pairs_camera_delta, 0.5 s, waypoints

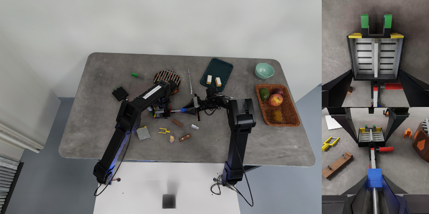R 146 19 1092, -86 25 44, -1 -88 48, 24. L 22 25 1085, 4 49 87, -8 -87 49, 76. Camera 979, 2 -49 -87

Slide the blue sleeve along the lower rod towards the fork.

R: position x=-2 y=+1 z=+3 rotation rx=-0.5 ry=+2.7 rz=-2.1 grip=-24 | L: position x=-7 y=+2 z=+0 rotation rx=-0.1 ry=-2.5 rz=+0.4 grip=-41
